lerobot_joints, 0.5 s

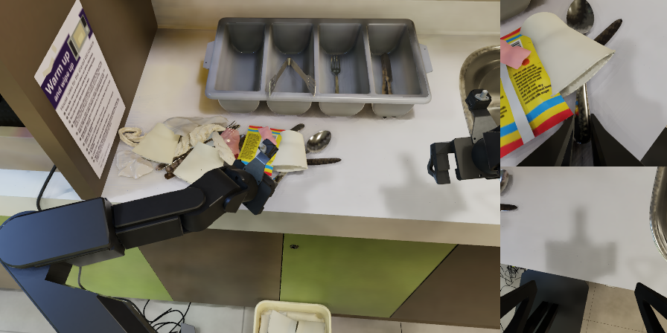R joints -136 48 102 -107 -112 -48 84, 419 -228 1043, 41 8 -91, 18 -98 -1, 99. L joints 112 -49 -101 120 107 28 -40, 445 107 910, 54 -50 -68, -67 -74 1, 17. Camera -15 80 1650, 56 8 -83, 9 -100 -4
{"right_j1.pos": -136.2, "right_j2.pos": 48.2, "right_j3.pos": 102.3, "right_j4.pos": -106.9, "right_j5.pos": -111.9, "right_j6.pos": -47.9, "right_j7.pos": 84.2, "right_grip.pos": 99, "left_j1.pos": 112.1, "left_j2.pos": -48.9, "left_j3.pos": -100.7, "left_j4.pos": 120.3, "left_j5.pos": 106.7, "left_j6.pos": 27.7, "left_j7.pos": -40.5, "left_grip.pos": 17}

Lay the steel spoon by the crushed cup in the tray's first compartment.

{"right_j1.pos": -136.2, "right_j2.pos": 48.2, "right_j3.pos": 102.3, "right_j4.pos": -106.9, "right_j5.pos": -111.9, "right_j6.pos": -47.9, "right_j7.pos": 84.2, "right_grip.pos": 100, "left_j1.pos": 112.0, "left_j2.pos": -45.3, "left_j3.pos": -100.1, "left_j4.pos": 120.5, "left_j5.pos": 108.3, "left_j6.pos": 33.6, "left_j7.pos": -39.4, "left_grip.pos": 0}
